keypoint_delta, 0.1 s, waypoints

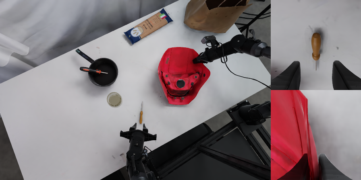R 321 825 320, -53 85 -1, 79 49 35, 8. L 20 827 -20, 12 83 55, -99 8 10, 33. Camera 896, 0 98 19, 100 0 0

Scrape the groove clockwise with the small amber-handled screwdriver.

R501500500504502502492495497 L500510506496500499505500497
